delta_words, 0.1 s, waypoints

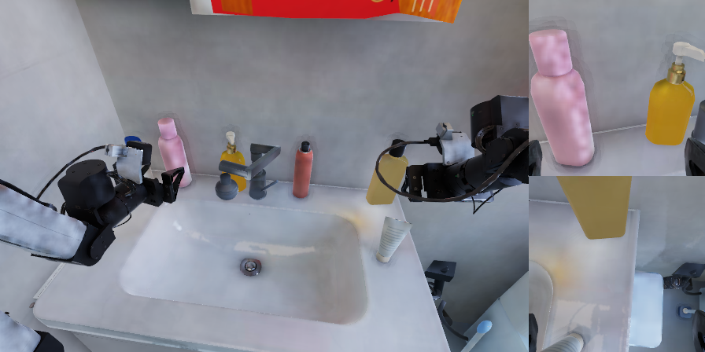R 339 384 423, 0 79 61, 100 0 -1, 98. L -232 388 502, 33 10 94, 94 0 -33, 89. Camera 554, 0 63 77, 100 0 0

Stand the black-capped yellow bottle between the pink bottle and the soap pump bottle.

R left 11 down 24 away 60 tipaway 12 ccw 2 L right 37 up 19 near 60 tipnear 3 cw 10 tipleft 1 close 5
